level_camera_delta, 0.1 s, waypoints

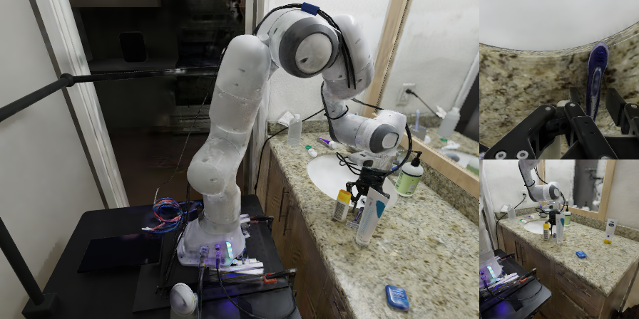R 416 606 656, -16 96 -22, 80 0 -60, 34. Camera 625, 0 52 86, 100 0 0

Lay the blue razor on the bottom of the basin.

R500500500500500500466
